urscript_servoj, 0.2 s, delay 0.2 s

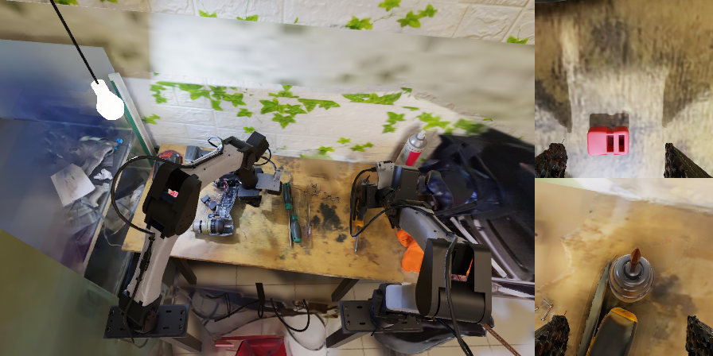R joints -9 78 35 -4 -10 -10, 350 -335 92, 69 7 -72, 9 -100 -1, 69. L joints -34 132 105 -57 13 61, 363 19 28, -6 -23 -97, -99 11 4, 58. Camera -140 7 938, 53 -2 -84, -2 -100 1
servoj([-0.1505, 1.3620, 0.6162, -0.0754, -0.1816, -0.1722]) # right
rq_move(67) # right
servoj([-0.5933, 2.3101, 1.8303, -0.9983, 0.2302, 1.0666]) # left
rq_move(98) # left

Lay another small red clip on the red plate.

rq_move(65) # right
servoj([-0.5951, 2.3175, 1.7699, -0.9096, 0.2225, 1.0533]) # left
rq_move(100) # left
